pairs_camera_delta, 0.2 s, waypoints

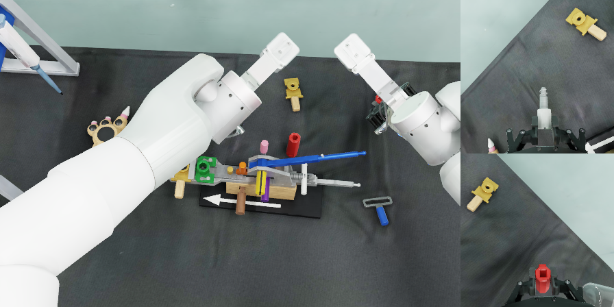R 267 -90 993, 3 -24 97, 73 -66 -18, 19. L -17 -77 1004, -3 -7 100, 69 72 8, 18. Camera 955, 0 -45 -89

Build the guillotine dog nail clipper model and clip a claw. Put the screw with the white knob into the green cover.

R: position x=+10 y=+5 z=-3 rotation rx=-2.6 ry=+3.7 rz=-8.1 grip=-13 | L: position x=-4 y=+2 z=-14 rotation rx=-0.9 ry=-2.3 rz=+9.0 grip=-13
